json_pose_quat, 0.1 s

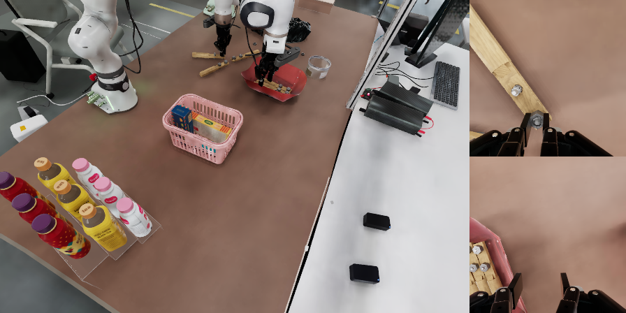R 598 -248 180, -1 0 -100, -37 -93 1, 50. L 235 52 37, 1 1 -100, 15 99 1, 19. Camera 847 -1137 852, -22 55 -80, 89 45 6
{"right": {"position": [0.598, -0.248, 0.180], "rotation": [0.003, 0.982, -0.188, -0.003], "gripper": 0.050}, "left": {"position": [0.235, 0.052, 0.037], "rotation": [0.005, 0.074, 0.997, 0.004], "gripper": 0.019}}

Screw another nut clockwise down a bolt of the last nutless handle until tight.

{"left": {"position": [0.234, 0.056, 0.033], "rotation": [0.000, 0.361, 0.932, 0.011], "gripper": 0.000}}
